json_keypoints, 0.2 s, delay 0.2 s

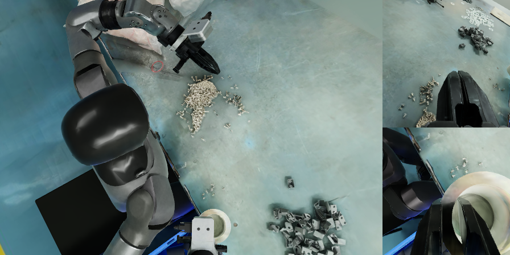R 62 -212 75, 32 59 -74, 87 -49 -2, 14. L 254 69 165, 38 -88 -30, -82 -47 34, 0. Camera 39 -204 1212, 9 17 -98, 87 -48 0
{"right": {"points": [23.3, -282.3, 164.5, 47.0, -203.4, 75.7, 76.3, -219.9, 75.1]}, "left": {"points": [208.7, 174.5, 200.9, 245.9, 64.7, 168.3, 262.3, 74.1, 161.6]}}

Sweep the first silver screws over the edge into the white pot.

{"right": {"points": [-55.4, -276.9, 150.2, -26.6, -200.3, 61.9, -8.9, -209.7, 61.7]}, "left": {"points": [218.1, 71.9, 162.1, 215.5, -43.0, 126.1, 234.8, -40.3, 121.5]}}
